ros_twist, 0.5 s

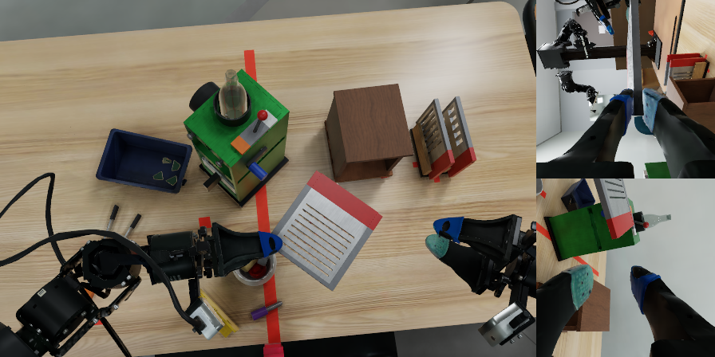R 214 -210 248, 48 87 -14, 30 -2 95, 29. L 223 -18 238, 3 -100 -4, 4 4 -100, 7. Camera 149 0 813, 26 -3 -96, -10 -99 0

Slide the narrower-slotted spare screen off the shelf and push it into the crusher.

right_twist: {linear: {x: -0.017, y: 0.071, z: 0.021}, angular: {x: 0.02, y: -0.28, z: 0.39}}
right_gripper: {position: 0.030}
left_twist: {linear: {x: -0.051, y: 0.086, z: 0.050}, angular: {x: 0.01, y: -0.04, z: -0.43}}
left_gripper: {position: 0.000}
